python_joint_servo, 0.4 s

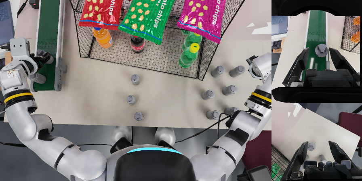R joints -53 -58 -9 40 92 53 -78, 326 -390 120, 29 -49 -82, -86 -51 0, 59. L joints -62 73 -40 53 -60 43 -29, 360 406 128, 69 8 -72, 10 -99 -1, 57. Camera 131 9 707, 17 6 -98, 4 -100 -5
right.servo_j([-0.926, -1.009, -0.165, 0.696, 1.614, 0.919, -1.364])
right.gripper.move(0.059)
left.servo_j([-1.077, 1.278, -0.706, 0.928, -1.047, 0.752, -0.508])
left.gripper.move(0.057)

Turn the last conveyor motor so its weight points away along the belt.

right.gripper.move(0.060)
left.servo_j([-0.881, 1.479, -0.526, 0.575, -1.362, 0.889, -0.215])
left.gripper.move(0.060)
